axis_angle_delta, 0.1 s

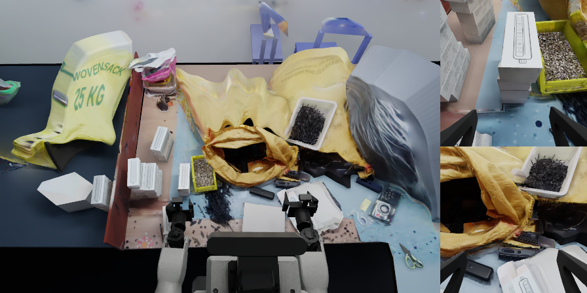R 447 -247 235, 94 0 -34, 1 -100 1, 89. L 455 250 122, 88 3 -48, 3 -100 0, 72. Camera 55 57 1388, 47 1 -88, 0 -100 -1

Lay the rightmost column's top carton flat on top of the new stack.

left position: 1.2 -0.3 0.6; rotation: 0.58 -0.56 -0.59 0.6; gripper: 7.3
